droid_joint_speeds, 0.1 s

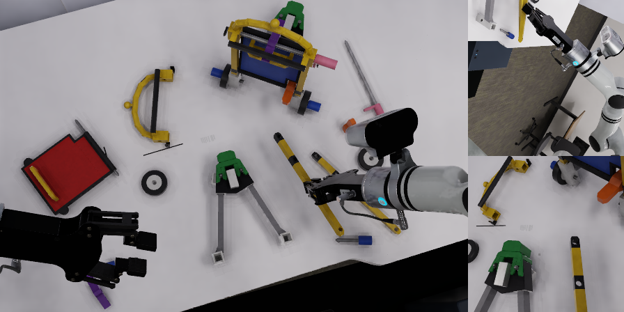R joints 4 107 -114 -87 46 51 9, 314 -124 78, 33 43 -84, 20 -90 -39, 9. L joints -41 -76 112 47 -134 -108 -17, 247 132 369, -37 -86 -35, 43 -49 76, 37. Camera 163 50 978, 25 -7 -97, -27 -96 0

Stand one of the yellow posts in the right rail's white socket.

[-0.07, 0.03, 0.52, 0.00, 0.77, 0.55, 0.90, 1.00, 0.00, 0.00, 0.00, 0.00, 0.00, 0.00, 0.00, 0.42]
